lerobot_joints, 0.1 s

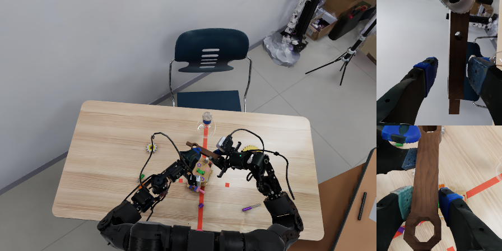R joints 34 34 -30 98 65 26 -64, 330 -21 266, 28 73 -62, 88 -46 -15, 22. L joints -14 -41 41 101 42 3 -5, 343 31 265, 73 -68 -6, -16 -8 -98, 30. Camera -28 50 1249, 44 3 -90, 9 -100 1
{"right_j1.pos": 34.1, "right_j2.pos": 34.3, "right_j3.pos": -30.0, "right_j4.pos": 97.8, "right_j5.pos": 64.9, "right_j6.pos": 25.9, "right_j7.pos": -64.2, "right_grip.pos": 24, "left_j1.pos": -13.7, "left_j2.pos": -41.0, "left_j3.pos": 41.3, "left_j4.pos": 101.4, "left_j5.pos": 42.4, "left_j6.pos": 2.8, "left_j7.pos": -5.5, "left_grip.pos": 32}

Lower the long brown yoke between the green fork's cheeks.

{"right_j1.pos": 34.1, "right_j2.pos": 34.3, "right_j3.pos": -30.0, "right_j4.pos": 97.8, "right_j5.pos": 64.9, "right_j6.pos": 25.9, "right_j7.pos": -64.2, "right_grip.pos": 0, "left_j1.pos": -10.9, "left_j2.pos": -44.1, "left_j3.pos": 40.2, "left_j4.pos": 103.5, "left_j5.pos": 41.4, "left_j6.pos": 4.1, "left_j7.pos": -5.4, "left_grip.pos": 33}
